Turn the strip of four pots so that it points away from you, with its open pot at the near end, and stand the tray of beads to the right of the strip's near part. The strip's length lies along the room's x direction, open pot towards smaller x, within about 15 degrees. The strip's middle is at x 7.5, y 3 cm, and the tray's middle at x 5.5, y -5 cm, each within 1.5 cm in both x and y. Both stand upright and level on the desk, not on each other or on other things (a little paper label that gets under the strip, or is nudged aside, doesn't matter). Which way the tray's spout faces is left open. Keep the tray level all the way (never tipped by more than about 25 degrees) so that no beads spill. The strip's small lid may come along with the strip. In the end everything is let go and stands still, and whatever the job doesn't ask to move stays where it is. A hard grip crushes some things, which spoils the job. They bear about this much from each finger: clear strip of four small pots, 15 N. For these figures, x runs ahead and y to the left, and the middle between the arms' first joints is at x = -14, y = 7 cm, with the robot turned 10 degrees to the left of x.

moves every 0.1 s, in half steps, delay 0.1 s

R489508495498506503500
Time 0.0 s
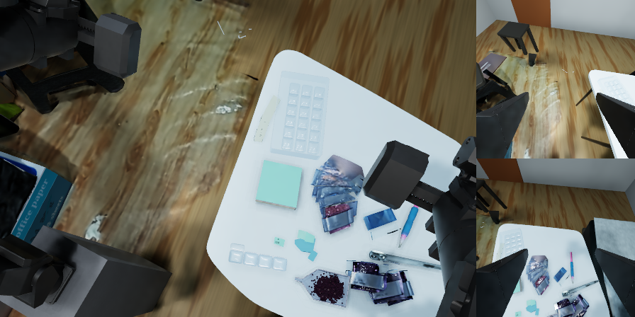C571 R560602281533568565589501454087 L454602334530564571592500461087

R478516490496512509500
R451536479491528520500
R430550472485542529500
R409568463480554537500
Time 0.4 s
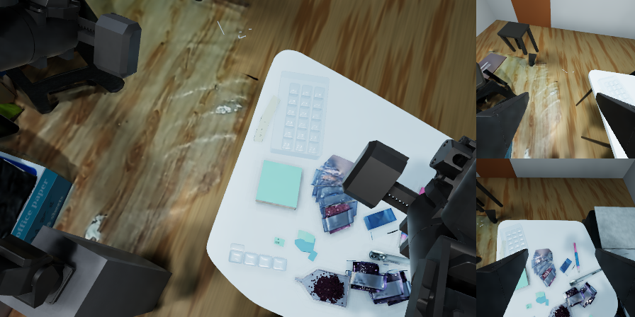C571 R550608277536576555579507439087 L454602334530564571592500461087

R399578456478562543500
R396586457479562546489
R398588458480564544489
R403596461478562543489
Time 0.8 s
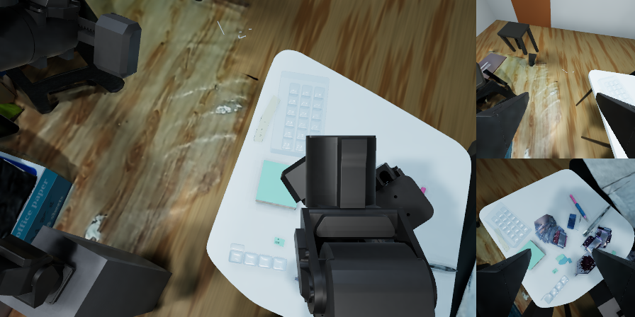C571 R531623269530591527543513410071 L454602334530564571592500461087

R405600463477562545500
R416602468478560543489
R424602470479556542500
R442586478485546533495
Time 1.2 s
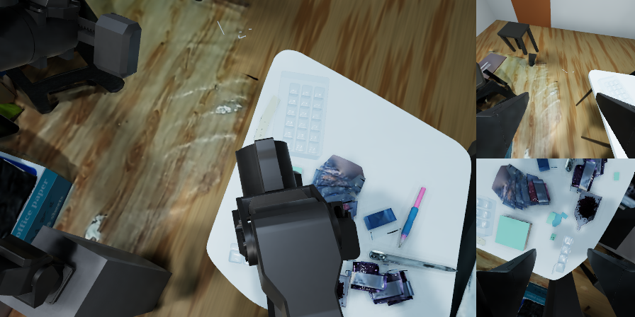C571 R514644262510599504498504400056 L454602334530564571592500461087

R455572484488538528500
R474548492493522514500
R486532496497508505500
R494512498
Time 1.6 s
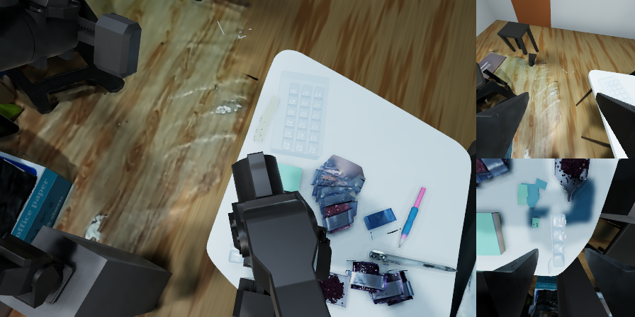C571 R508654260498600498480497402060 L454602334530564571592500461087

R498504499
hold
hold
R497516505500498500483
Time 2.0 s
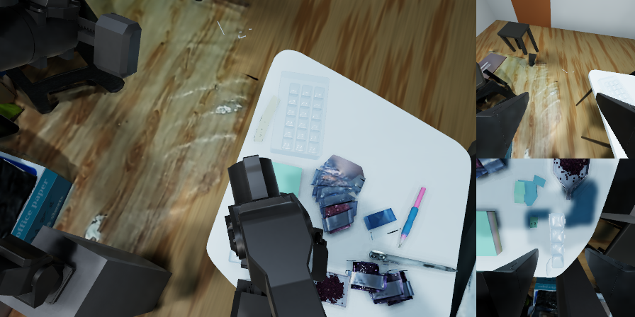C571 R508655260498600498481497402060 L454602334530564571592500461087

R494534508500494500483
R496550507500496500488
R498554503
R500540500500500500495
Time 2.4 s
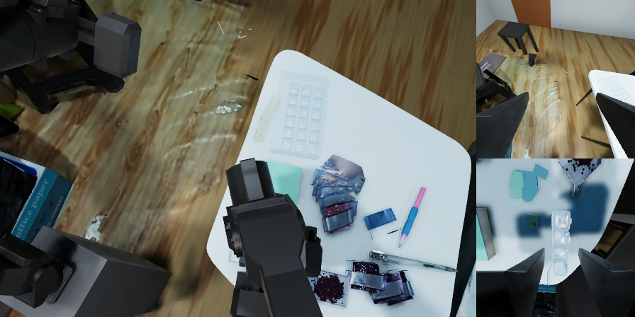C571 R507662261498600498483497401038 L454602334530564571592500461087

R500526500500498500505
R500512500500498500481
R499504502502500501481
R499500502502500501494
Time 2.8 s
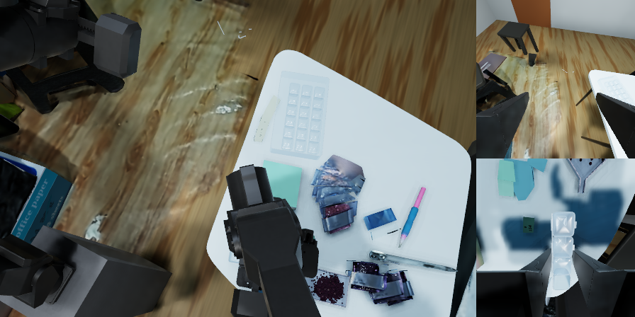C571 R507667261498600497483497401023 L454602334530564571592500461087

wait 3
R501496498
R501492498500496500500
R501486503500456500500
R501484510500416500500
